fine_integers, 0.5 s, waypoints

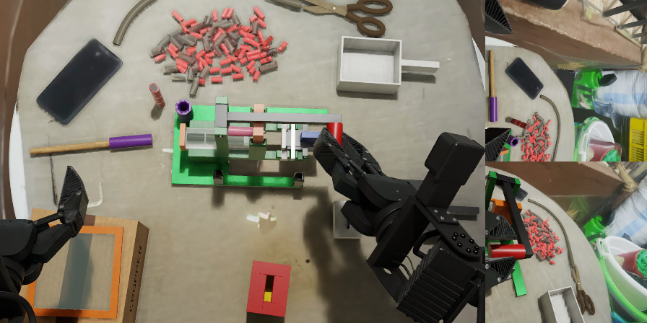R 342 -161 197, 78 19 -60, -20 -83 -52, 21. L 379 219 251, 82 -14 -55, -16 -99 2, 108. Camera 176 -3 1005, 20 -4 -98, -20 -98 0
34201,-16078,19740,-24251,5836,-11101,2146,37893,21907,25109,26848,-2021,14353,10800

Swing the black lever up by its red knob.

35038,-12372,29198,-21394,6644,-10365,1618,37893,21906,25109,26848,-2021,14353,10800
